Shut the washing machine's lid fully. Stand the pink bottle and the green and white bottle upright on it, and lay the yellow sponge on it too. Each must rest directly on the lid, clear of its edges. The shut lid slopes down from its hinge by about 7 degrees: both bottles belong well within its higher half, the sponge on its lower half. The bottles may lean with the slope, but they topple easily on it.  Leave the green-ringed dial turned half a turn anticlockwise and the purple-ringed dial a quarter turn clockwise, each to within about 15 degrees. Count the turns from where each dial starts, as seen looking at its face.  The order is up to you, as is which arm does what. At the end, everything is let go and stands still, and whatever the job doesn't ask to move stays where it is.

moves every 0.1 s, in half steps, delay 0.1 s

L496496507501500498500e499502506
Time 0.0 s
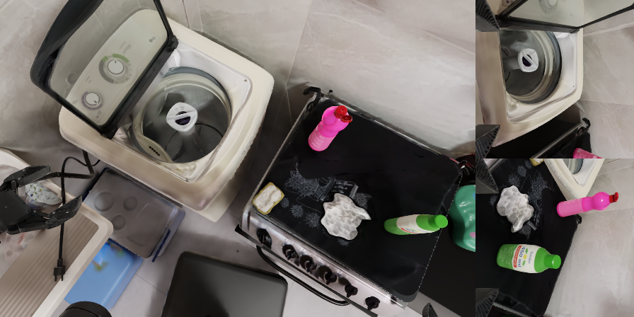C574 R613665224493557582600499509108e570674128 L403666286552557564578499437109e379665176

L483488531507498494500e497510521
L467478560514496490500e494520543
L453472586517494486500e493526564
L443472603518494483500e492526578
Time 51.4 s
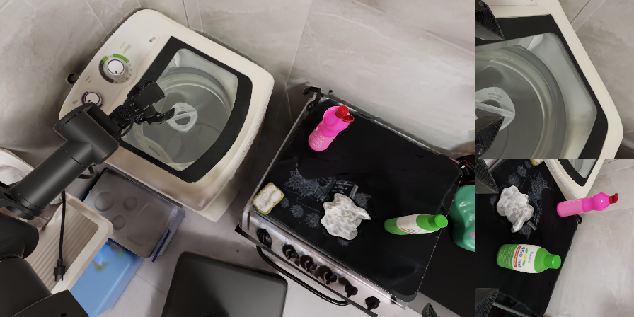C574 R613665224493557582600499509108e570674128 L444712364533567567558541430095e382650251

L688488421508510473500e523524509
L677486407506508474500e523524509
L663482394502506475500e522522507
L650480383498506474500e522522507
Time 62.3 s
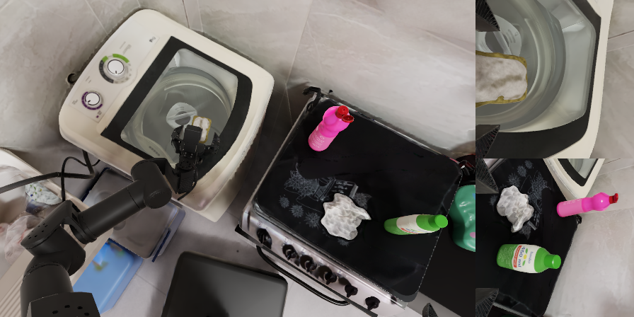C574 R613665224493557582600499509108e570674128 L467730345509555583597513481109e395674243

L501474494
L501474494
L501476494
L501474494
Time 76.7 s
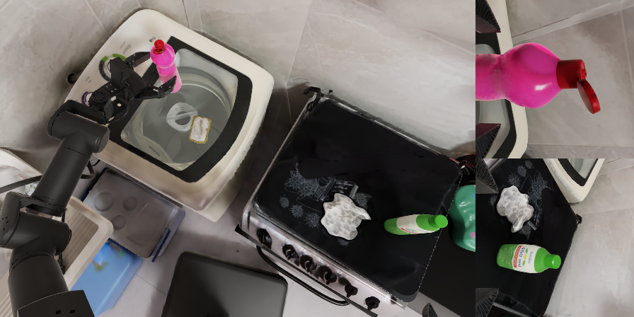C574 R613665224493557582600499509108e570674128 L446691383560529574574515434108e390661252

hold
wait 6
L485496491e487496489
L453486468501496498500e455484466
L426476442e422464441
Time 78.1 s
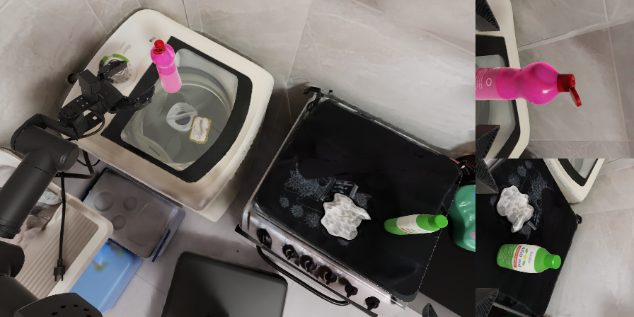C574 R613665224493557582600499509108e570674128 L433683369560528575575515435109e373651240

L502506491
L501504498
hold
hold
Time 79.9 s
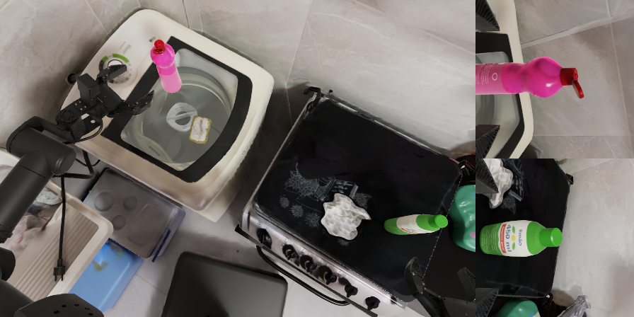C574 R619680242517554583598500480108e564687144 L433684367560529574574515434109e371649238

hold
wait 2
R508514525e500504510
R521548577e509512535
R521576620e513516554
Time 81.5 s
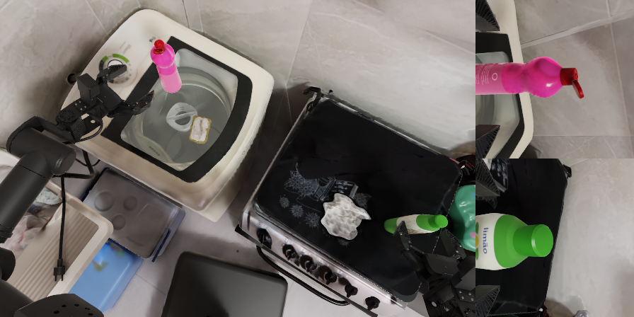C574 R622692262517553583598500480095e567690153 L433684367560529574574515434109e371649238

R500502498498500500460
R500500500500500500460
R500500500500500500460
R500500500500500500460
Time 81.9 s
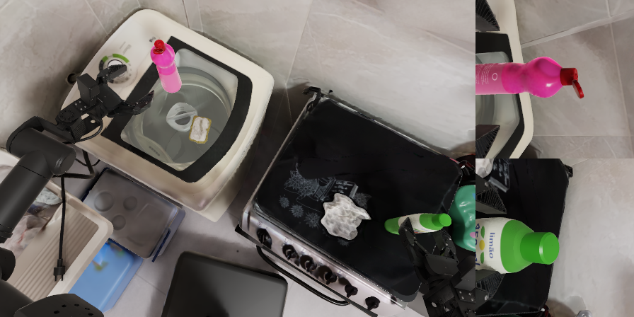C574 R622692262517553583598500480069e567689153 L433684367560529574574515434109e371649238

R500500500500500500460
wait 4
R500496502e502500500
R503490503502502501490e508496500
R506480507e519492502
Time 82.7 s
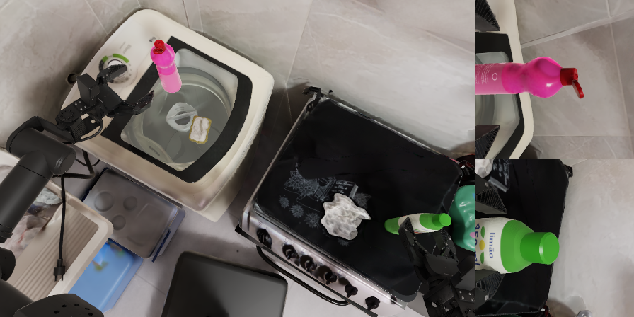C574 R622692262516553583598501480069e567689153 L433684367560529574574515434109e371649238

R508468508504502501490e530488503
R509456510e536486504
R506454509504502499490e540482504
R504450507e545480505
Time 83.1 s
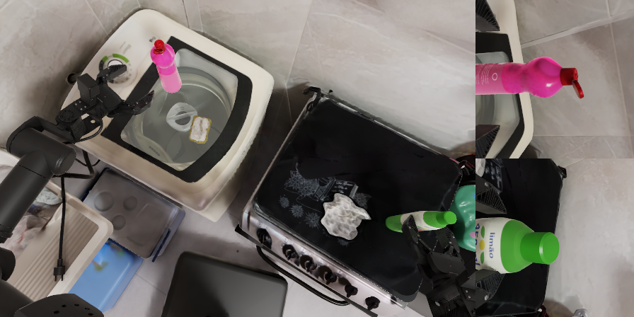C574 R622688264516553583598503479069e573687153 L433684367560529574574515434109e371649238

R499450504e545478505
R496450501499500496490e543476508
R494452499499498494490e541478508
R496456499501498494490e532480506
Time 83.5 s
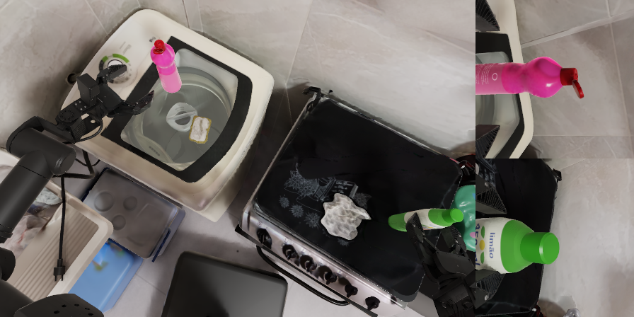C574 R621681264516554583598503479069e580683154 L433684367560529574574515434109e371649238

R496466499e524484504
R500476498501498496490e515490502
R504486499e509494504
R502490501
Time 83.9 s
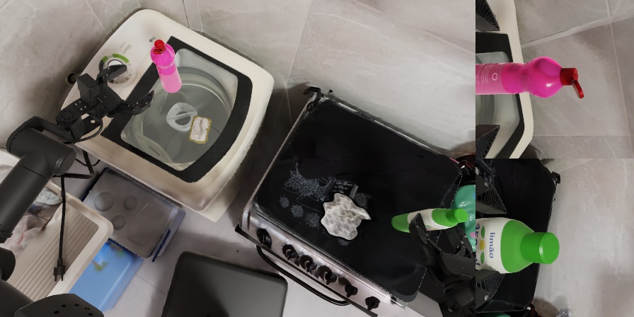C574 R620676263516554583598501480069e585680154 L433684367560529574574515434109e371649238

R499492502
R500492502
R501492504
R500492502
R500494502
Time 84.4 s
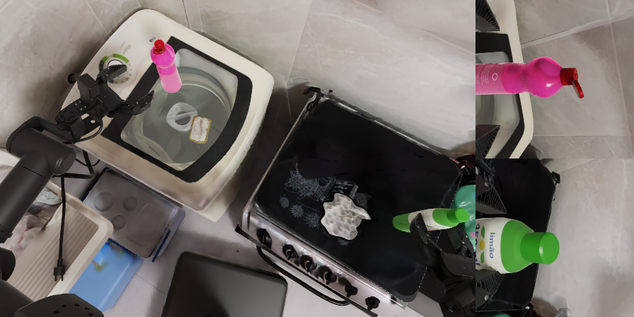C574 R620675263516553583598500481069e585680155 L433684367560529574574515434109e371649238

hold
hold
hold
R496500507e500502508
R481502525501496504490e503504520
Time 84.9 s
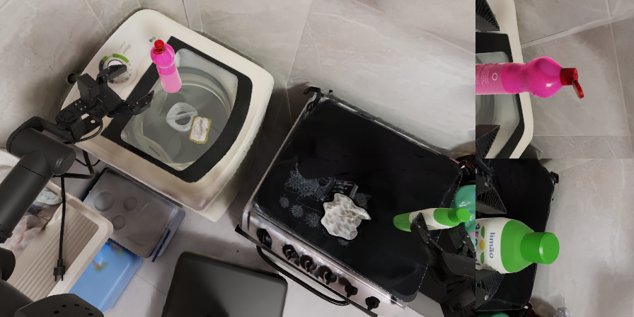C574 R620675264517553583598500480069e585680156 L433684367560529574574515434109e371649238

R461500551504490507490e504506534
R442498574506484509490e506508548
R423492595509478510490e507506562
R405490608509476510490e506504575
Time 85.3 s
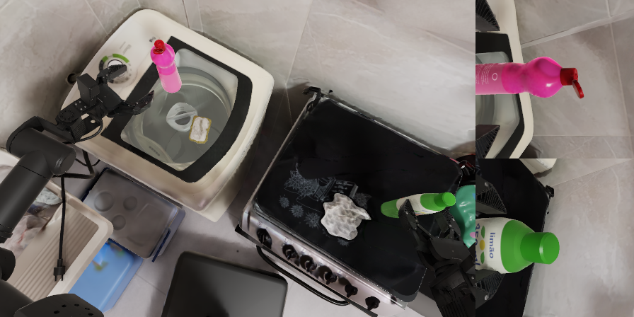C574 R611675275507551586599505488069e586681163 L433684367560529574574515434109e371649238

R389484616509474510490e507500585
R371480618506470509490e508494593
R359476615506468507490e507486597
R354474608505468503490e506478598
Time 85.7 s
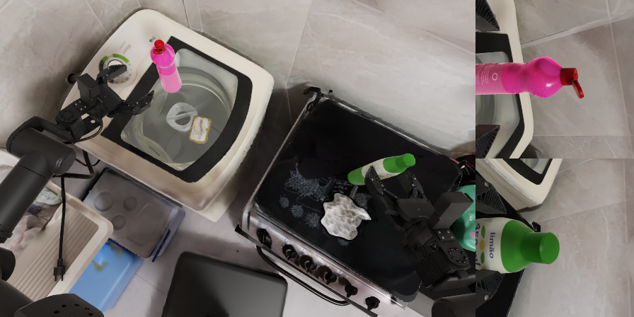C574 R589672297488547587599511507069e588680179 L433684367560529574574515434109e371649238

R353478596502470500490e505472596
R356480583499472496490e505466594
R367486570498474492490e503462586
R382490556497478488490e500460576
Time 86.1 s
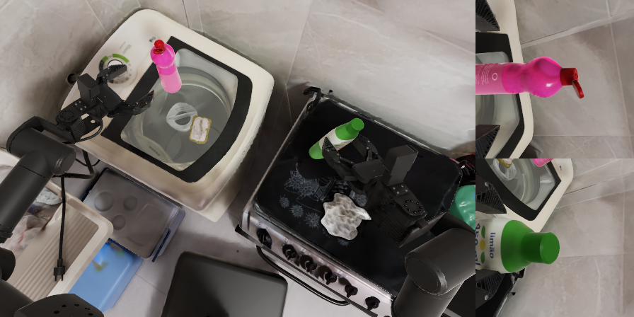C574 R561669315472547584596510526069e589675197 L433684367560529574574515434109e371649238

R398496544497482488490e500460566
R416498535497484488490e499464556
R437504528497488488490e498468544
R455504519500492490490e499476531
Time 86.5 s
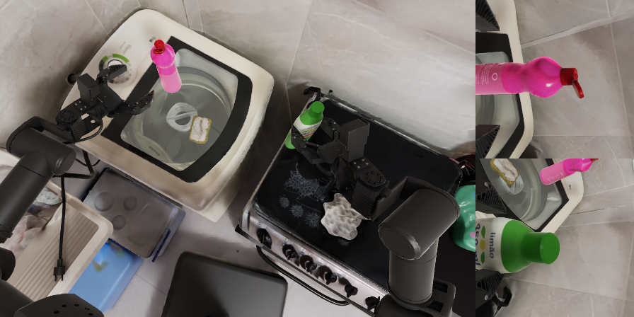C574 R542669323466552579593503538069e589668209 L433684367560529574574515434109e371649238

R472502511499496494490e498486517
R489500505e500494508
R497498503
hold
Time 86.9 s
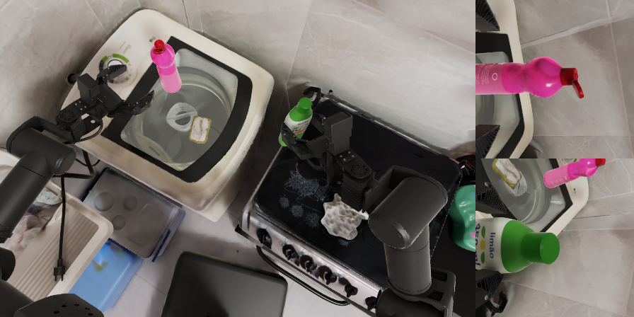C574 R538669325466554577592500540069e589664213 L433684367560529574574515434109e372649238

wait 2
L527510491498504499500e504510501
L602532462492516494500e519534503
L697548421489530488500e539564509
L771544378488542484500e558584510
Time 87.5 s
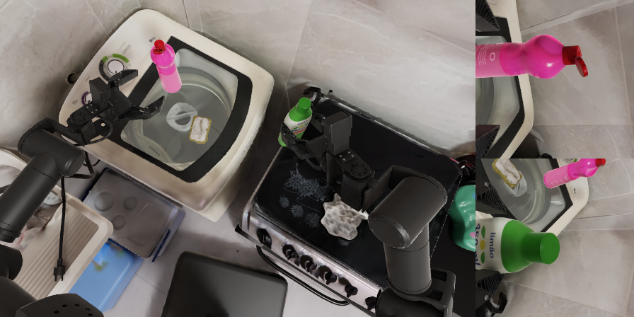C574 R538669325466554577592500540069e589664213 L446689362566530569569511429109e374653239

L800512346491548482500e575592512
L684490401497530486500e547554507
L668464397501528487500e551548508
L689446373505532486500e568556508
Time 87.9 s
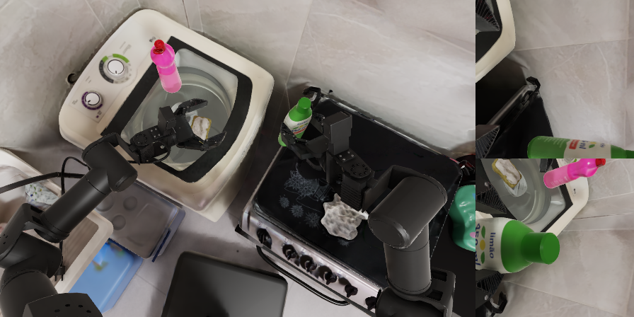C574 R538669325466554577592500540069e589664213 L493692338584526548549501413109e386668240

L700428350505538480500e576558506
L613446408505522488500e548532505
L545474464503508495500e519512503
L509492494
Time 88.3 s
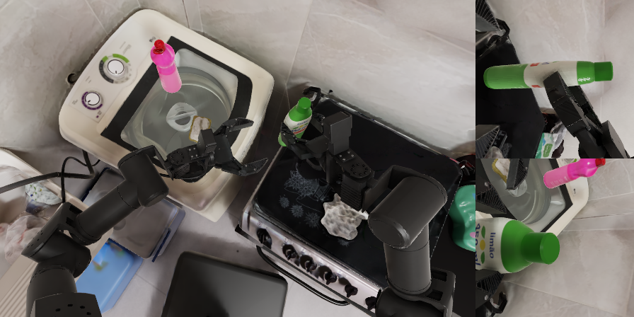C574 R538669325466554577592500540069e589664213 L522682316593517532532500405109e397677241

hold
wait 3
L519506520e526508512
L573520552500498500500e586526532
L623530562e635530547
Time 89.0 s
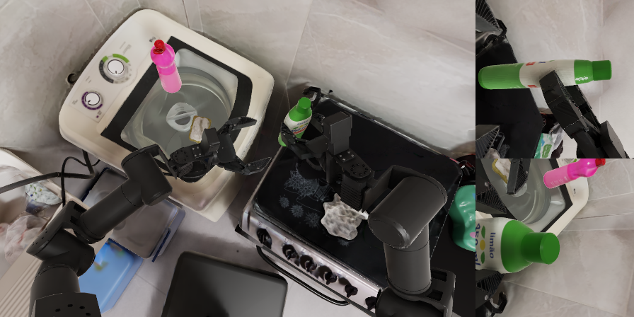C574 R538669325466554577592500540069e589664213 L526683319593517533533501406109e401678243

L618522537498504500500e621518540
L561508514e559504521
L514502507
hold
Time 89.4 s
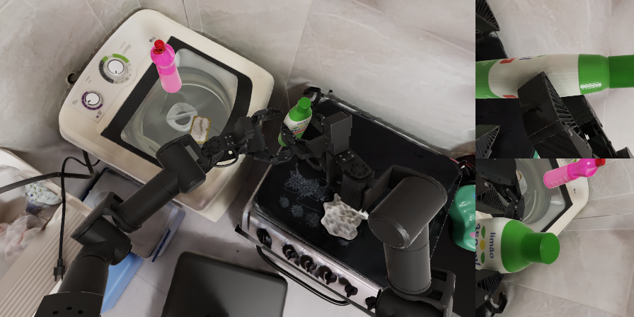C574 R538669325466554577592500540069e589664213 L543686325593518531532500405109e419681249

hold
hold
L502502500500500500460
L502500500500500500460
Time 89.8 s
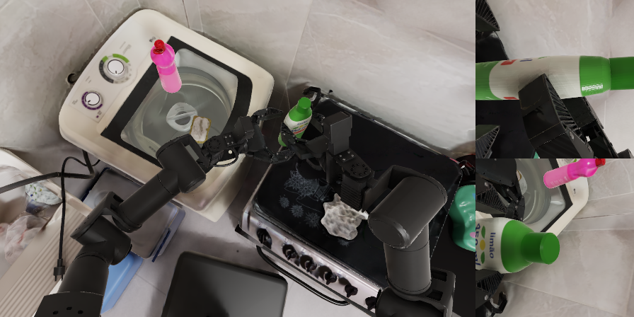C574 R538669325466554577592500540069e589664213 L543686325593518531532500405107e419681249

L501500498500500500460
L500500500500500500460
L500500500500500500460
L500500500500500500465
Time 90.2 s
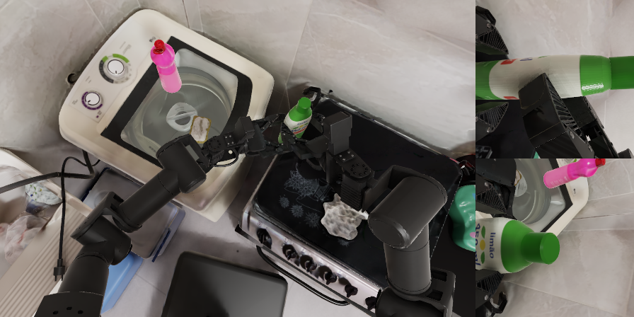C574 R538669325466554577592500540069e589664213 L543686325593518531532500405058e419681249

L500500500500500500477
L498500500500500500485
L500500500500500500485
L500500500500500500485
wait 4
R500500500500498502540
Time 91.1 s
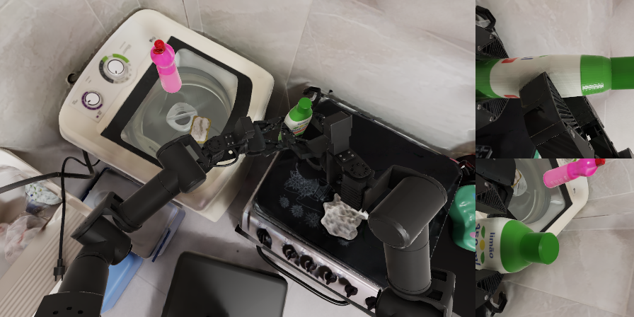C574 R538669326467554577592500540069e589664213 L543686325593518531532500405044e419681249

R500500500500498502540
R502502500500500500536
R504506499500502498519
R502504500500500498506
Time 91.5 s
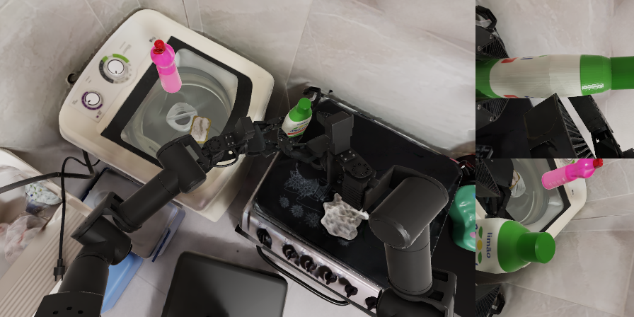C574 R538668326466553578592500540108e589664213 L543687325593518531532500405044e419681249

R498504499
R502504500
hold
hold
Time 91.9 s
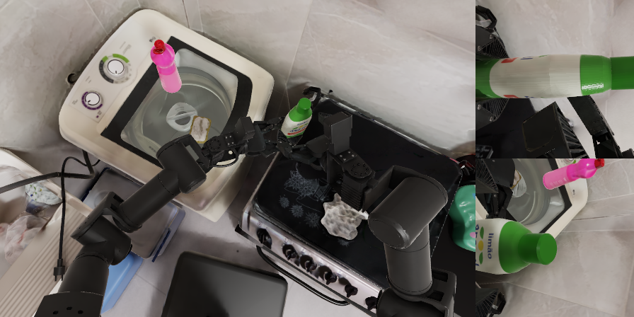C574 R537669326466553577591500541109e589664213 L543687325593518531532500405044e419681249

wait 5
R503496495e503500497
R514484482500502502500e518494487
R526468465e533484473
R537456450e545476464
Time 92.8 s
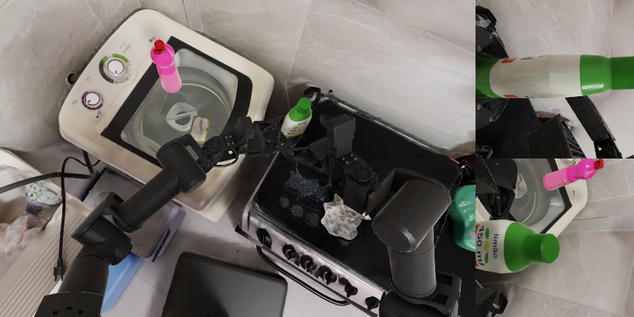C574 R539667323465553577592501540108e592663211 L543687325593518531532500405044e419681249

R539450439e549472457
R538450435e548468453
R530456437e542470455
R522466447e532474463
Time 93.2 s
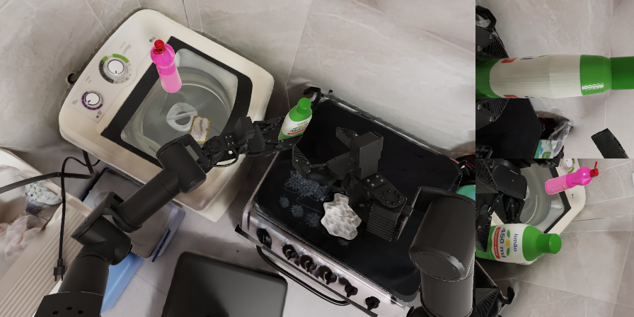C574 R545658310465553577592501540108e600658204 L543687325593518531532500405044e419681249

R515480468e519484477
R509492487e508492492
R503496497
hold
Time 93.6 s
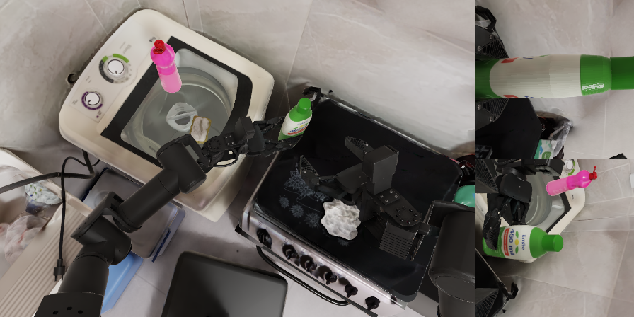C574 R547655304466553578592500540108e604655199 L543687325593518531532500405044e419681249

hold
hold
L493496512501494498490e501506494
L471488548504478493490e505516478
L432486591507454488490e512532456
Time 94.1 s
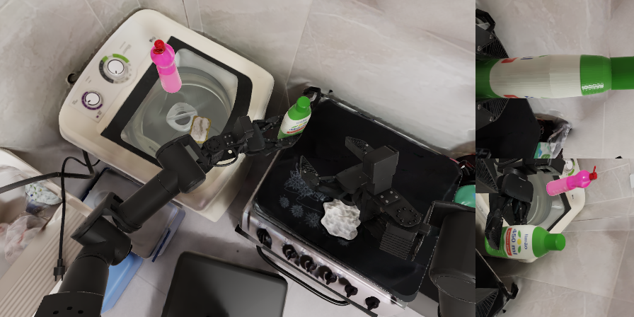C574 R547655304466553578592500540108e604655199 L542685328592516535535501406044e420683247

L378496623506434484490e514544433
L313516635506418484490e517550411
L247546626503404489490e516548397
L191580591499398494490e515542387
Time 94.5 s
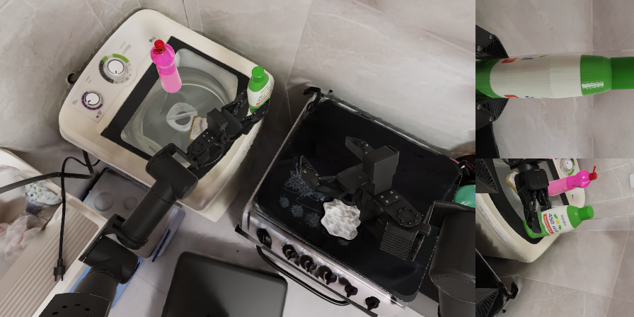C574 R547654304466553578592500540108e604655199 L512684354564504577577502436044e423690235

L305564536496440499490e509524428
L290574502495440503490e507518426
L230580476497422511490e510516409
L296576474494444510490e502510434
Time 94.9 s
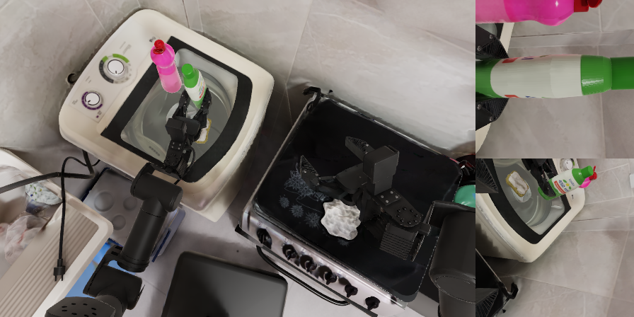C574 R547654304466553578592500540108e604655199 L462696362515504599599502485044e425695218

L334566452494456508490e504506441
L328550439497452511490e508504440
L347554441493460512490e502502448
L445524470495486505490e502500477
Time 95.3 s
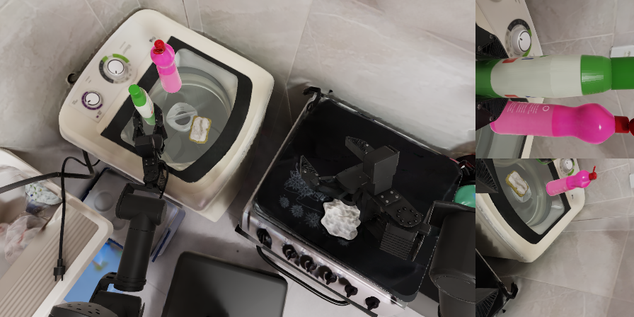C574 R547654304466553578592500540108e604654199 L424708353479507598597510520044e426697206

L492504492
hold
L501506498
L501506498
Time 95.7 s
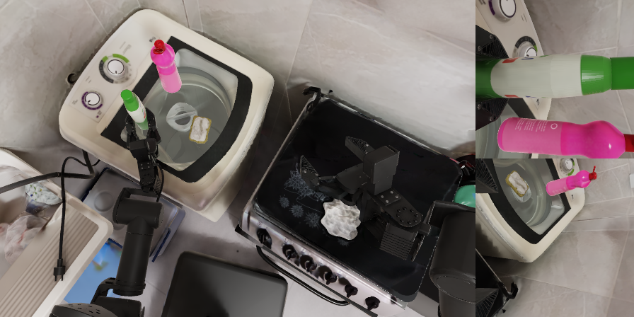C574 R547654304466553578592500540108e604654199 L420709351475507597596511524044e426697204

L501504498
hold
hold
hold
